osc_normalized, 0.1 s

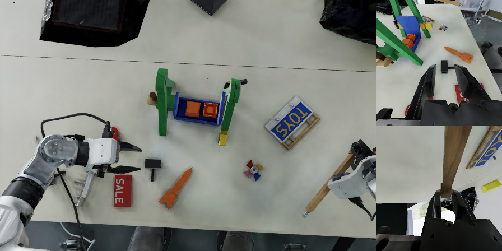R 313 -340 71, 58 -8 -81, 56 76 33, 18. L 244 140 70, 5 -87 -49, -100 -5 -1, 34. Camera 145 19 834, 24 2 -97, 10 -100 0

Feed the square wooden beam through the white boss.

[0.044, 0.103, 0.025, 0.093, -0.126, 0.045, 1.00, 0.001, -0.022, 0.008, -0.021, 0.002, 0.011, 0.13]
